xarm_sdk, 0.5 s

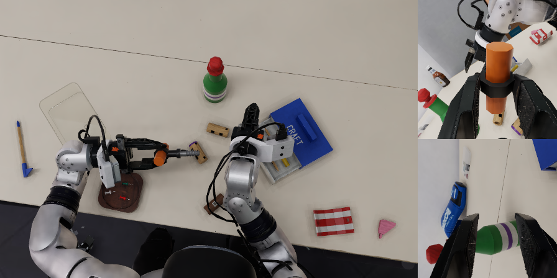R 380 -48 109, 88 -10 -47, -48 -11 -87, 34. L 259 125 153, 15 -99 6, -77 -16 -62, 28. Camera 88 7 970, 25 3 -97, 14 -99 0
right.set_servo_cartesian([379.6, -47.7, 109.4, -118.2, -8.6, -92.1])
right.set_gripper_position(354)
left.set_servo_cartesian([258.6, 124.8, 152.8, -84.6, -51.6, -175.5])
left.set_gripper_position(289)

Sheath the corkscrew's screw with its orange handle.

right.set_servo_cartesian([374.9, -57.9, 160.1, -97.0, -19.5, -89.7])
right.set_gripper_position(365)
left.set_servo_cartesian([258.3, 124.9, 152.1, -84.6, -51.8, -175.4])
left.set_gripper_position(0)
